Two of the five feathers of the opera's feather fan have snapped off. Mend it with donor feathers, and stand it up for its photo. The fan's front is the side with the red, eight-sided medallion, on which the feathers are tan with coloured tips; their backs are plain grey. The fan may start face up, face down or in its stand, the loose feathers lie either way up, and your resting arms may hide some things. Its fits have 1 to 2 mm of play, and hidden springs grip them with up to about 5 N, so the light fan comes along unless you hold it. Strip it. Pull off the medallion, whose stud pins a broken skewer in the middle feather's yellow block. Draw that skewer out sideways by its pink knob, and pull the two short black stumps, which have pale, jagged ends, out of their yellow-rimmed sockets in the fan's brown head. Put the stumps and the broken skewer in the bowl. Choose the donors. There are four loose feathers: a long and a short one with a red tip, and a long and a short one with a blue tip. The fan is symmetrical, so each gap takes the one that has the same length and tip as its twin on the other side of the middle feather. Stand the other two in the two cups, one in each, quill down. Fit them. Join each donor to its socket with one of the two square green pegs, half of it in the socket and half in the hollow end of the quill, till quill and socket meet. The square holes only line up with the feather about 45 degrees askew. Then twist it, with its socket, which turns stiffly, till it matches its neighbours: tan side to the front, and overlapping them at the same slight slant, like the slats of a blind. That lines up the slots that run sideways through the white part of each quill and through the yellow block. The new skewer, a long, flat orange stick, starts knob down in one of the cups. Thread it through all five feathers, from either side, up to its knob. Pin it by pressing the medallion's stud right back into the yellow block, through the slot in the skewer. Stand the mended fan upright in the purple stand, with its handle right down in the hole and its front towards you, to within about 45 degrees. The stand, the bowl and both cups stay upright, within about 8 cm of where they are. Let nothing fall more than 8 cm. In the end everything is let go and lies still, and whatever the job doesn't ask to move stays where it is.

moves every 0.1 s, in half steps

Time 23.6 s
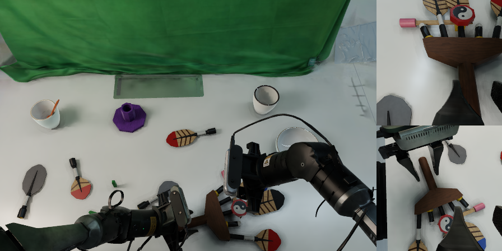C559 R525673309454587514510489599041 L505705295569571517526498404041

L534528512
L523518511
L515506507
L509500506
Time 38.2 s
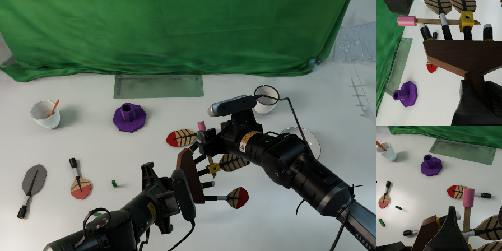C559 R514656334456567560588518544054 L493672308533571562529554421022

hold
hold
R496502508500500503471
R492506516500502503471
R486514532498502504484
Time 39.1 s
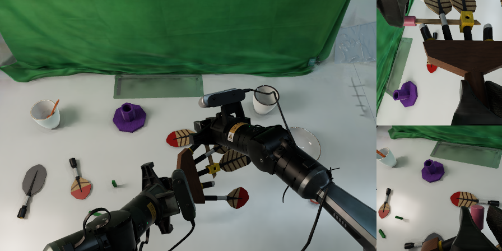C559 R509661342454566560588522543026 L493672308533571562529554421022

R491522522
R497512512
R500506507
R501504504
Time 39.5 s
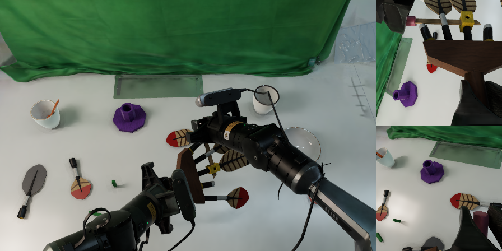C559 R508662343454566560588522542026 L493672308533571562529554421022

R502502503
R502502503
R502504503
R504504502
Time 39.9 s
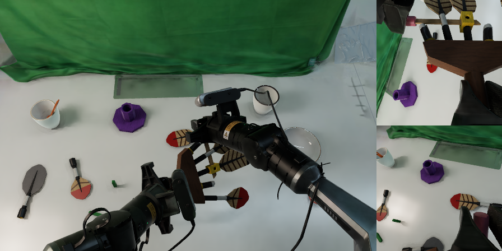C559 R508663344454566560588522543026 L493672308533571562529554421022

R504502502
hold
hold
hold
hold
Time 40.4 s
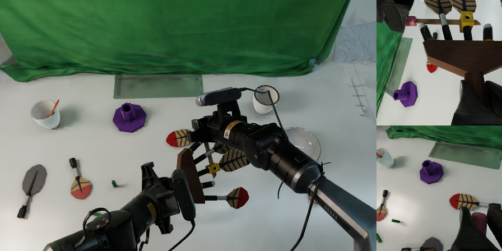C559 R508663344454566560588522543026 L493672308533571562529554421022

R500502500500500500474
R500500500500500500474
R499500498500500500485
R499500498500500500486
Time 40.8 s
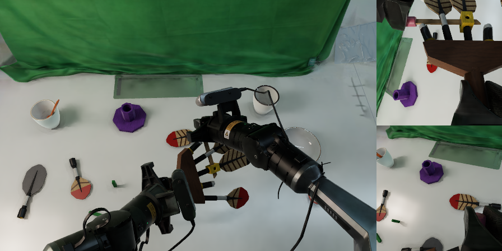C559 R508663344454566560588522543015 L493672308533571562529554421022

R499500498500500500486
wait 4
R497492510
R493486520
R488476534
R486466542500500500490
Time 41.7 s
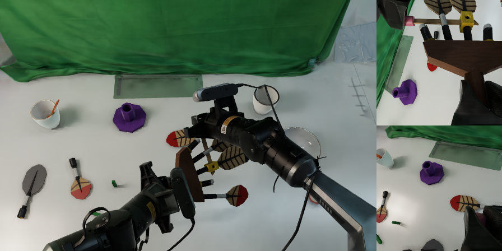C559 R507662346455567559588522543015 L492672309532572562532553422022

R487460547
R489454553 L505504494501508504490
R491446559505502504490 L507504490501510504490
R492440563509504506490 L512506486501512504490
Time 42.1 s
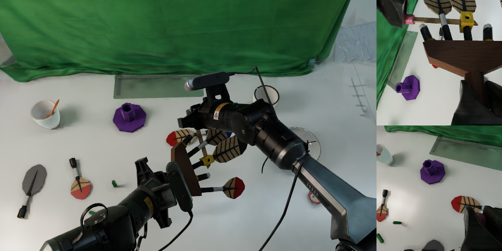C559 R504661350456573553588521543015 L490671311530571564537553424022

R493434565512504506490 L516508481501514504490
R492428568516506508490 L519510479501516504490
R494422574520506510490 L521512475501520504490
R498418578522508513490 L524514472500520507490
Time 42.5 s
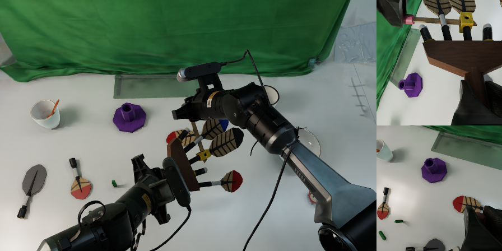C559 R501660353458577547587520545015 L488670313528570565540553425022

R500414582525510514490 L528516470500522507490
R502410588526512515490 L530518466500524507490
R505408591527514517490 L533522464500526507490
R507404594530516518490 L533524461499528508490
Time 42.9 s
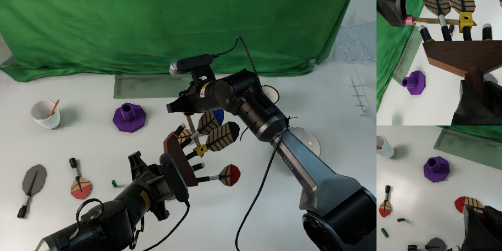C559 R498659355458580543586520547015 L487669314526570567542554427022

R514390594533516521490 L536524458499530508490
R520378592535518521490 L538526454499530508490
R559382588527528523490 L542528452497532510490
R594386587519538523490 L541532450495532511490
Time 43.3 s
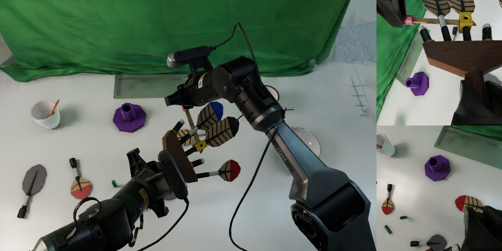C559 R498656356460583537586521546015 L487666316527568568542556428022

R635420582508552524490 L539538449495532511490
R665454580499564523490 L534544448492526509490
R688482578495574521490 L523548451489520508490
R704504576492580516490 L510552456487512509490
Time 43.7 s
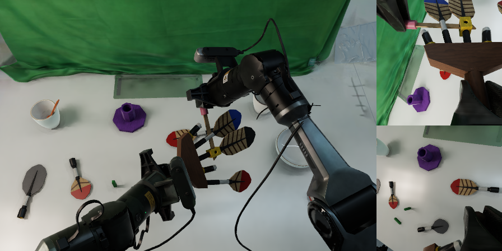C559 R511656352459587528590533527016 L495665313537565566530559425022

R718526578493586510490 L494556462484502509490
R732544580494588505490 L480556470482492509490
R746556585497590500490 L467554475482486509490
R758566588501590494490 L456550480480482510490
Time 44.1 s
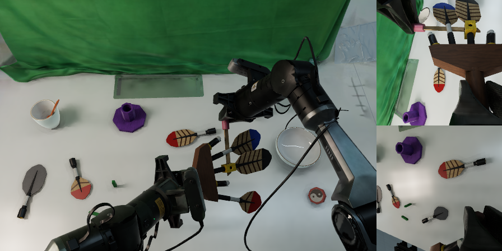C559 R525664346458589517590543497016 L502667310545564562520560423024

R777578594505590486490 L443544487482474509490
R798586602508590477490 L434542494482468509476
R500500500500500500490 L420540492478462507476
R500500500500500500490 L429534495479464505476
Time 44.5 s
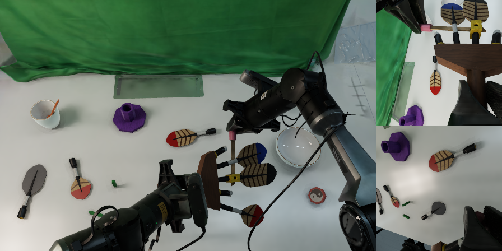C559 R527669343456589511588545488016 L502668308545566561519559422025

R513496521508502494490 L431530501483466507490
R531502519505506494490 L447530502485474506490
R536502518505508494490 L451530504486476505490
R537502520505508494490 L451530504488476507490
R537504520505508494531 L451530504486476505490
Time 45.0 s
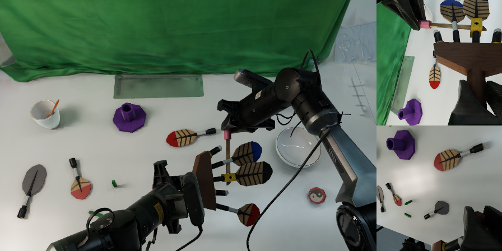C559 R525669343456589512588545490020 L500668308542567561521558422025

R537502520505508494531 L451528504486476505490
R536502518504508492523 L454528504486476505490
R510502500 L478512504494488502490
R490498490 L503494500499500496477
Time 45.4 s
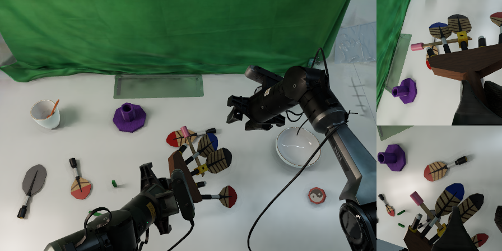C559 R532670347461590517590541486046 L491674308531573561529554421020

R486498491497496502500 L510490500502504496480
R488498491 L510492500503504498481
R490498493 L510494500503504498481
R491498494 L508494501
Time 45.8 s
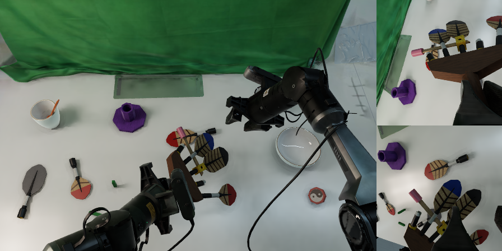C559 R531670346461590516590542487046 L492673308532573561530553421020

R495498496 L506496501
L503496500
R500494500
R504490499
